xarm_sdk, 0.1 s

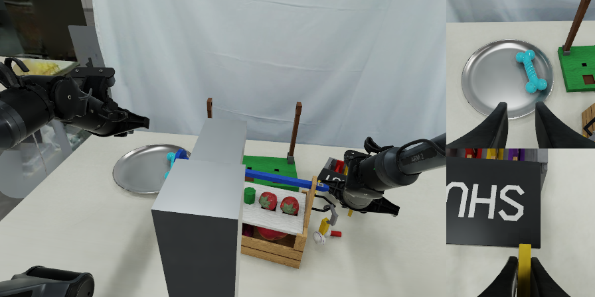R 368 -237 77, 56 -20 -80, -36 -93 -2, 8. L 291 292 272, 76 3 -65, 5 -100 1, 21. Camera -176 -22 566, 81 17 -56, 20 -98 0
right.set_servo_cartesian([367.8, -237.2, 76.6, -178.7, -36.8, -22.2])
right.set_gripper_position(68)
left.set_servo_cartesian([291.4, 292.4, 271.8, 179.2, -49.7, 3.6])
left.set_gripper_position(183)

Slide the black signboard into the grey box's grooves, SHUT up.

right.set_servo_cartesian([374.2, -243.6, 67.7, -179.9, -37.5, -21.0])
right.set_gripper_position(0)
left.set_servo_cartesian([289.5, 292.0, 266.7, 179.8, -48.1, 3.1])
left.set_gripper_position(191)
